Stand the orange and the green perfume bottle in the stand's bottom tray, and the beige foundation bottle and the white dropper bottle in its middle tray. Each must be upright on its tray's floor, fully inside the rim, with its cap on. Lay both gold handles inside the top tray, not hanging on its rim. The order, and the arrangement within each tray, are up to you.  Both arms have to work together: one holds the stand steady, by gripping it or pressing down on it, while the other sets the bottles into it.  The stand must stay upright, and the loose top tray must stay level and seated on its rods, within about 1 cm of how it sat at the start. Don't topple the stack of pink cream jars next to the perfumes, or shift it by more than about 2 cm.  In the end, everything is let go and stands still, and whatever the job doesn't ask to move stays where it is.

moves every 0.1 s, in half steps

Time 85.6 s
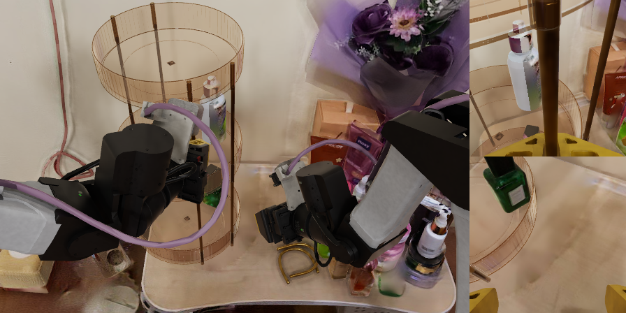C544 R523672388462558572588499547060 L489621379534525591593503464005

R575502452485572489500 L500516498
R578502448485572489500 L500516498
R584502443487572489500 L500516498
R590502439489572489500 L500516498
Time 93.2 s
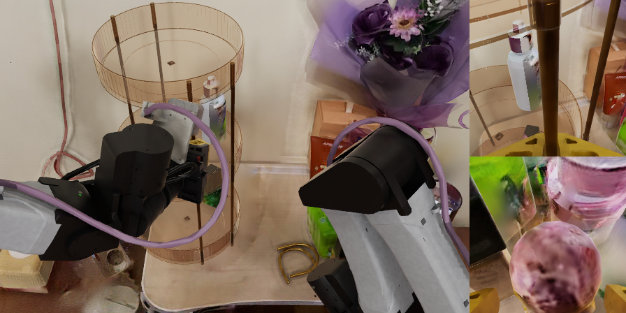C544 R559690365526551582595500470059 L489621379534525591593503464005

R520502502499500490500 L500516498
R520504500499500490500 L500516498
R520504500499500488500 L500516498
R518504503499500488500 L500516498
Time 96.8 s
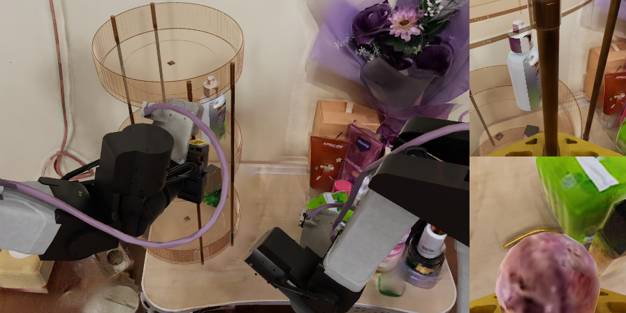C544 R534677367513561578599500483034 L489621379534525591593503464005

R471468542507470487500 L500516498
R472466546509470489500 L500516498
R470472547510464493500 L500516496
R472480548508458495500 L500516496
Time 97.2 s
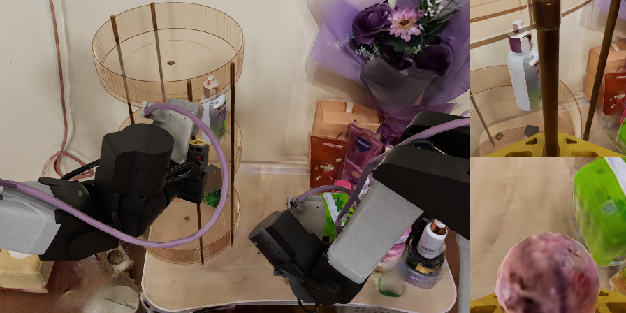C544 R529675373502560580600498500034 L489621379534525591593503464005

R472482548510452495500 L500516498
R471484544510448495500 L500516498
R467484543512444495500 L500516498
R465482541514442497500 L500516498
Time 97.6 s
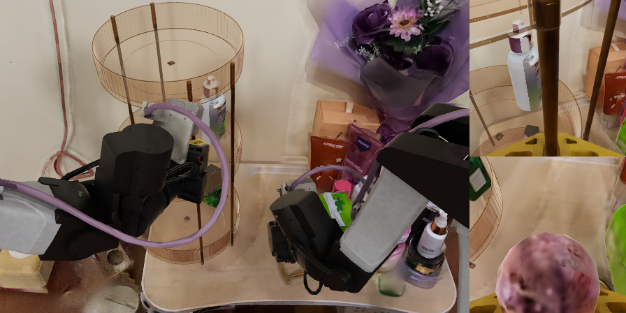C544 R526674380482559579597499523034 L489621379534525591593503464005

R461476545518442499500 L500516498
R456468548522440502500 L500516496
R457468545524440504500 L500516496
R455464546525442508500 L500516498
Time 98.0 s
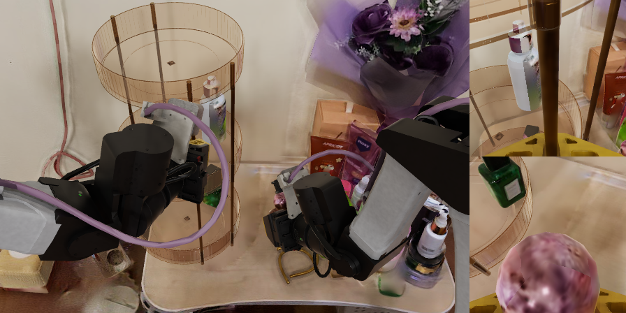C544 R523673387461555574588499547034 L489621379534525591593503464005

R457464541527442510500 L500516498
R459464535527442512500 L500516496
R462466529525442514500 L500516498
R464466525525442516500 L500516498
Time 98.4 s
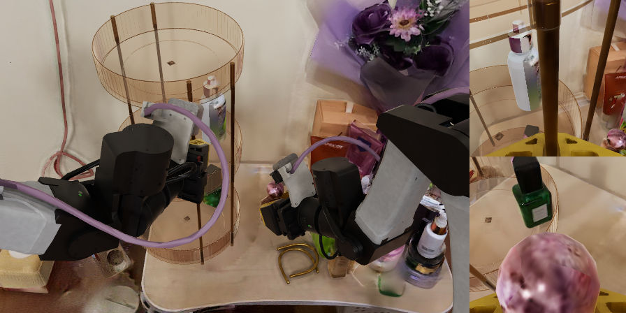C544 R519671392440547565574501567034 L489621379534525591593503464005

R464466523525444518500 L500516496
R465468517523448516500 L500516496
R469472510521454514500 L500516498
R473474508519460515500 L500516498
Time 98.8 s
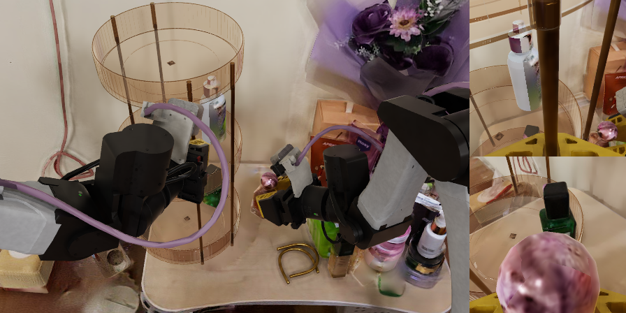C544 R516669396424538552557501582034 L489621379534525591593503464005

R475478508517462517500 L500516498
R479482508517464517500 L500516498
R484484505515472513500 L500516496
R490484503513482509500 L500516496
